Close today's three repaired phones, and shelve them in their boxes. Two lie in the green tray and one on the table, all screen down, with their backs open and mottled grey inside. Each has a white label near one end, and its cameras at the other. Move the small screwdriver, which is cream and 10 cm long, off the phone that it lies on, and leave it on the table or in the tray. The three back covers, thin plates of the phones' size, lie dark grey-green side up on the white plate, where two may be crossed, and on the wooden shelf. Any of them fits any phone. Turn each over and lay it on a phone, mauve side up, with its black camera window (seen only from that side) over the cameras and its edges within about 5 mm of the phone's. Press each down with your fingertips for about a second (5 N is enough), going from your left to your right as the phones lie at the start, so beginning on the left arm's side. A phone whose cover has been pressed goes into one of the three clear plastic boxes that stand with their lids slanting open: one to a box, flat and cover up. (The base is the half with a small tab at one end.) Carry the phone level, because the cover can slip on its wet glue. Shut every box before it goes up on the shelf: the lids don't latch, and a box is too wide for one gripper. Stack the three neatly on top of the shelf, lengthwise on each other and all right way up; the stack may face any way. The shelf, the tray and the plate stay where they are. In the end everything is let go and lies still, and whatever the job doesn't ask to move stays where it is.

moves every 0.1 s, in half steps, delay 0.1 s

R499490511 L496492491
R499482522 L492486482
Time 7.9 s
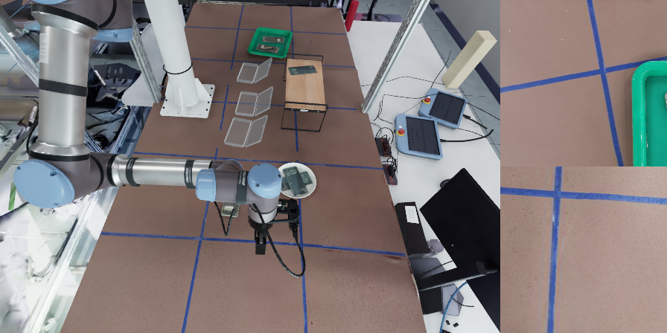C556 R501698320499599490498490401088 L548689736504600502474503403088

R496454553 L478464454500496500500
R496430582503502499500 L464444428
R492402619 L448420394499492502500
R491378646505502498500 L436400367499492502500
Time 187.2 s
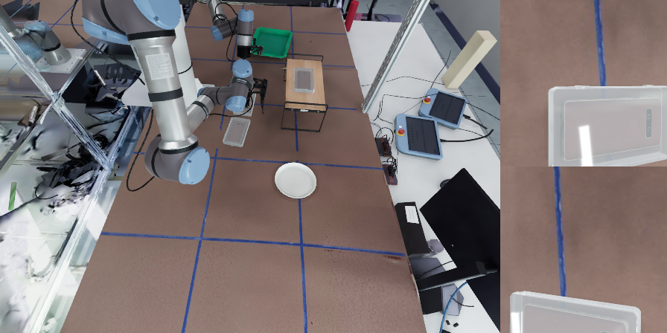C556 R492723508506591542486542410050 L485722548493590458486457411049

hold
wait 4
R501510503501502498500 L500512500
R500524504 L499526497
R500554509 L498556495
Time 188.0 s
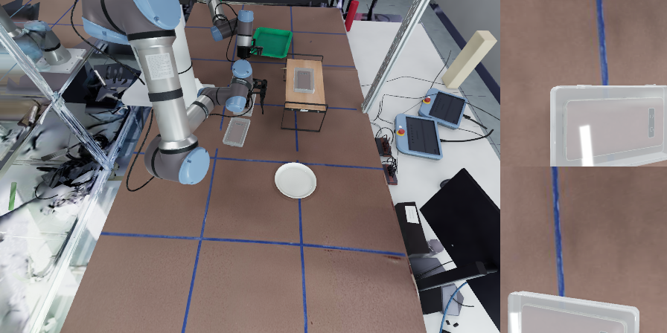C556 R492723508507591542486542410050 L485723548493591458486457411049

R498582512 L498582492
R500596513 L497594489
R500600513 L495598488
R500588512 L494586490
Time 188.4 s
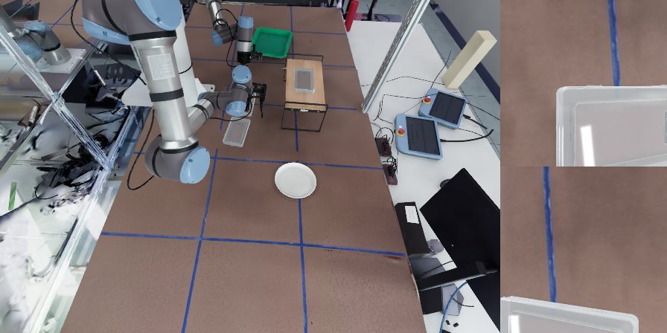C556 R492731509507591542485542411050 L484732547493591458486458411049

R501574510 L494572490
R500554509 L497552489
R500540509 L499536490
R497524510 L500522488
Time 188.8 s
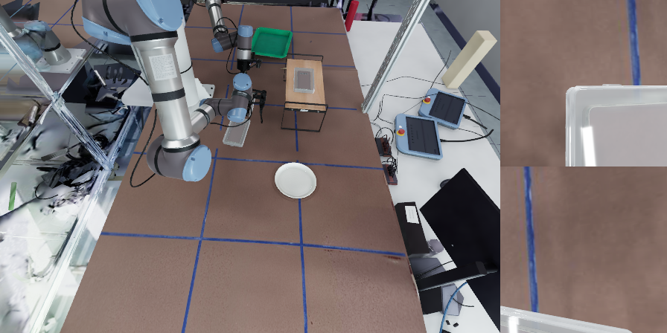C556 R492740510507591542485542411050 L484741546493591458486458411049

R496514511502502501500 L500510487
R496506511 L500504487497500501500
R498502512504500500500 L500500487
R497502510 L501498489
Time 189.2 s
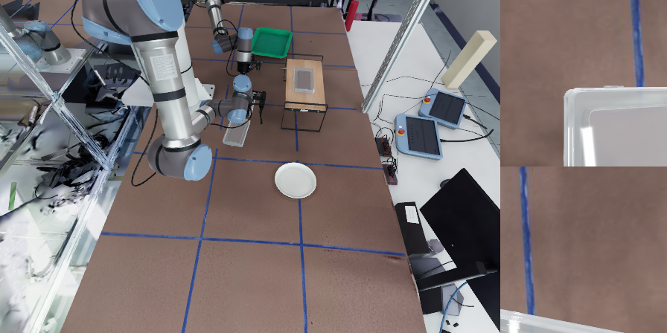C556 R492742511507590542485543411050 L484743545493591458486457411049

R498500508 L500496491
R498500508 L500496491
R496500507 L500494491
R496498507 L500494491
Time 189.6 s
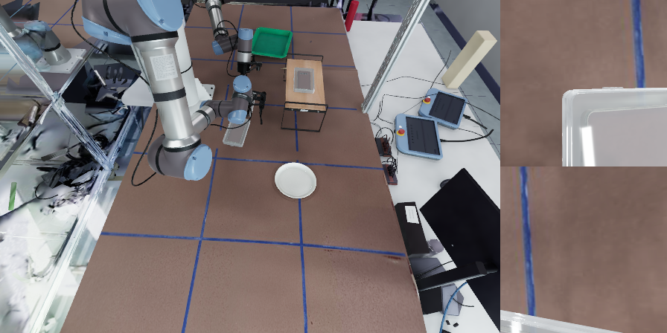C556 R492742511508590543485543411050 L484743545493590458486457411050

R496498507 L500494491
R496498507 L500494491
R496498507 L500494491
R496498507 L500494491
R496498507 L500494491
R496486507 L500482491
R496472507 L500468491
R498450508 L502446492
R500430509 L507426492
R509408512 L515404497
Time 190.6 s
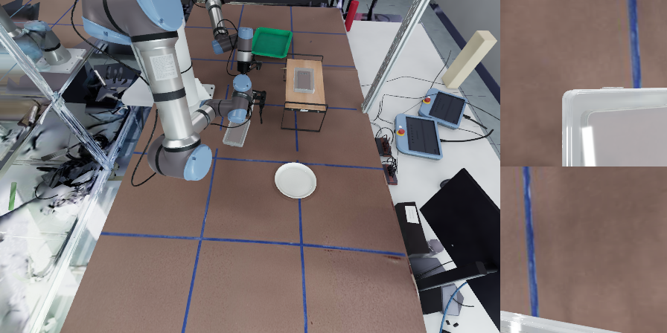C556 R492740511508590543485543411050 L484741545493591458486458411050

R519392515 L524388497
R532376517 L534372500
R541364520503496499500 L544360503496498500500
R548354521 L549352506
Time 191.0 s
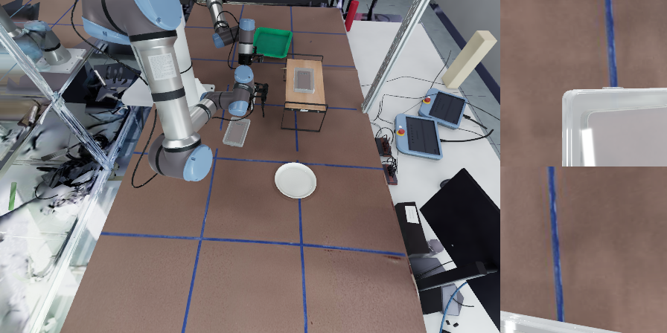C556 R495729512507590542485543411050 L487730545493591458486457411050

R551350523 L552348505
R554348523503494499500 L553348506498498499500
R557350522 L556348506
R564360521 L563358505498498499500
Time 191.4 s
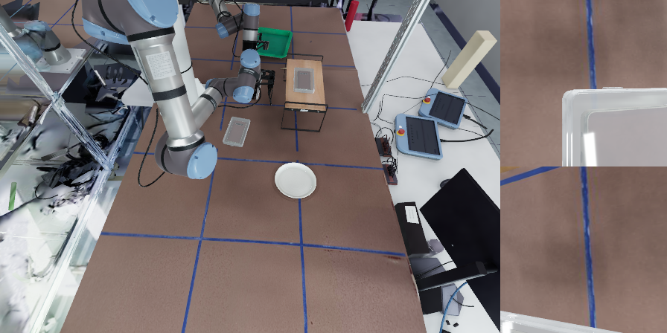C556 R501712513507590543486543411050 L493713547493590458487457411050

R569370519 L571366504
R583388515 L584384500
R593402514502496501500 L596400500498498499500
R610424512 L611422497
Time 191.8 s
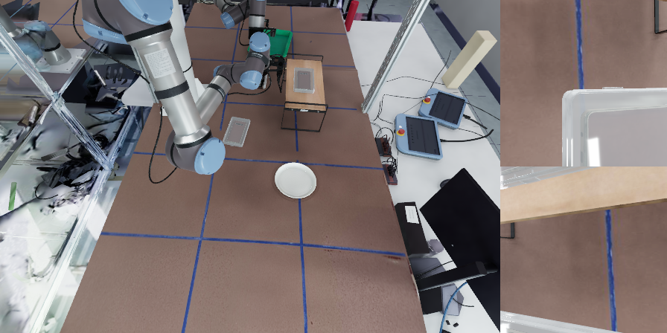C556 R510697515507590543487543411050 L501698548494590458488457410050

R623444508 L624440495
R636464506 L639460492
R646478504503496499500 L649474490498498499500
R654486502 L657484488
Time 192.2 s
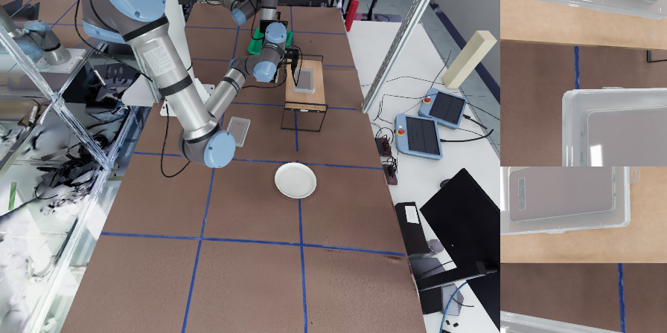C556 R525690515506590543487543411050 L516691548494590458489457410050

R658492502 L662490488
R661494501 L664492487
R661496501 L664494487
R658498502 L662494486
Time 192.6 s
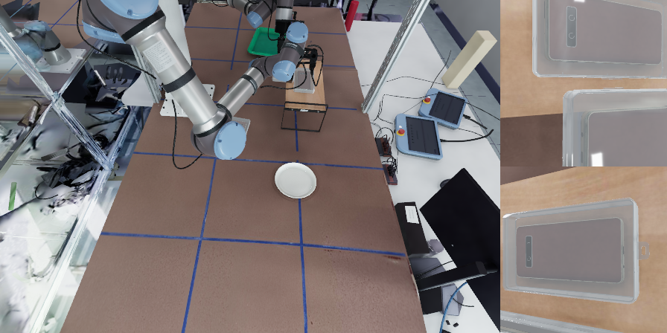C556 R544690514506590543488544411050 L535691548495590458490457410050

R658500502502496501500 L660496487496500500500
R631514503 L634508489
R603526504 L606522489
R565534506 L569528490
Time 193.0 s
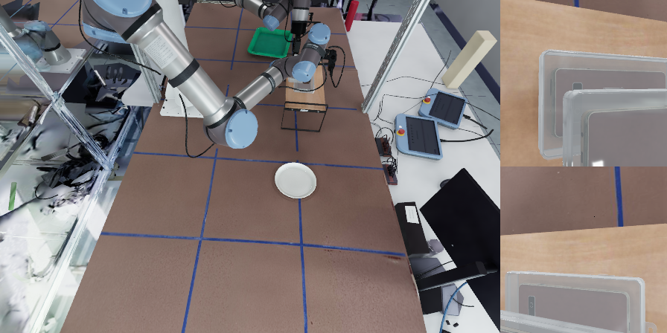C556 R563690514506590543488544411050 L553692547495590457491457410050

R537536507 L541532493
R519528508 L522522494
R507518508 L510512494
R500510509 L504506493
